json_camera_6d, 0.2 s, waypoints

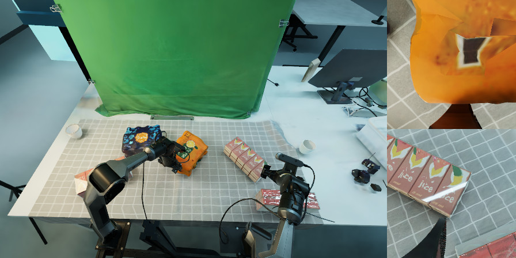R 360 195 732, 25 9 96, 91 33 -26, 97. L -116 197 889, -1 60 80, 82 46 -33, 61. Camera 890, 3 -62 -78
{"right": {"position": [0.360, 0.195, 0.732], "rotation": [0.344, -0.939, -0.001, 0.906, 0.333, -0.263], "gripper": 0.097}, "left": {"position": [-0.116, 0.197, 0.889], "rotation": [0.565, -0.661, 0.493, 0.825, 0.457, -0.333], "gripper": 0.061}}

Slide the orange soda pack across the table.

{"right": {"position": [0.360, 0.195, 0.732], "rotation": [0.344, -0.939, -0.001, 0.906, 0.333, -0.263], "gripper": 0.097}, "left": {"position": [-0.123, 0.203, 0.883], "rotation": [0.566, -0.655, 0.501, 0.824, 0.458, -0.334], "gripper": 0.060}}
